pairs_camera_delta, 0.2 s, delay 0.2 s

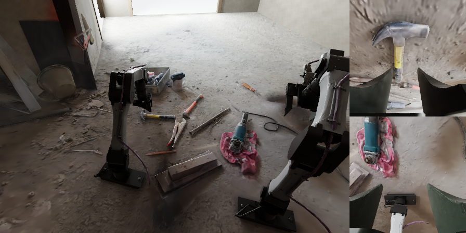R 475 -8 721, 13 37 92, 96 20 -22, 87. L -155 -53 1153, 1 74 67, 0 -67 74, 48. Camera 790, 0 -75 -66

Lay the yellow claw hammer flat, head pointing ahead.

R: position x=+0 y=+0 z=+0 rotation rx=+0.1 ry=+0.0 rz=+0.0 | L: position x=+3 y=+45 z=+21 rotation rx=-1.6 ry=+4.4 rz=+3.8 grip=-1
